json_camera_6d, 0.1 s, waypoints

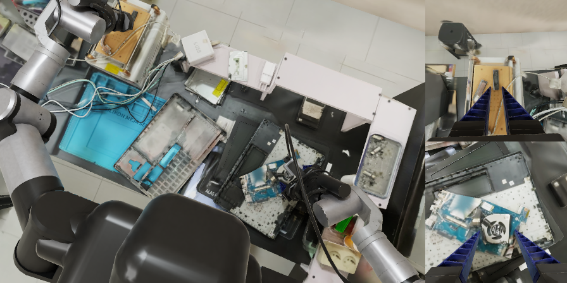R 259 113 1076, -27 -20 94, 76 -64 8, 79. L -274 -392 1021, 20 -40 89, 93 36 -5, 26. Camera 1123, 0 -13 -99
{"right": {"position": [0.259, 0.113, 1.076], "rotation": [-0.587, -0.739, -0.330, 0.763, -0.642, 0.081], "gripper": 0.079}, "left": {"position": [-0.274, -0.392, 1.021], "rotation": [0.299, -0.842, -0.450, 0.932, 0.358, -0.051], "gripper": 0.026}}

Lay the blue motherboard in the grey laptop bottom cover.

{"right": {"position": [0.258, 0.114, 1.082], "rotation": [-0.589, -0.737, -0.332, 0.761, -0.644, 0.080], "gripper": 0.081}, "left": {"position": [-0.274, -0.391, 1.021], "rotation": [0.298, -0.841, -0.451, 0.932, 0.359, -0.053], "gripper": 0.026}}
